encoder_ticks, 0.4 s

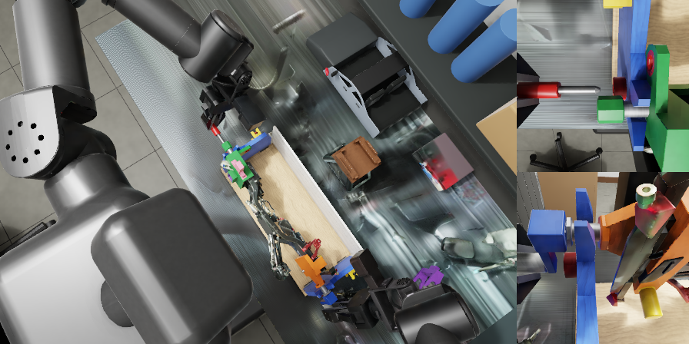R joints -105 -49 147 -109 -54 30 58, 217 -262 100, -65 18 -74, 75 0 -66, 19. L joints -106 69 -137 -126 31 47 -60, 223 296 119, -45 -9 -89, -89 -1 45, 16. Camera 157 -29 1026, 10 16 -98, 84 -55 0
853,1485,3721,806,1436,2390,2706,19,846,2831,490,609,2398,2587,1369,16

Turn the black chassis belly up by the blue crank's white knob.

806,1445,3748,725,1439,2425,2693,0,846,2831,490,609,2398,2587,1369,0
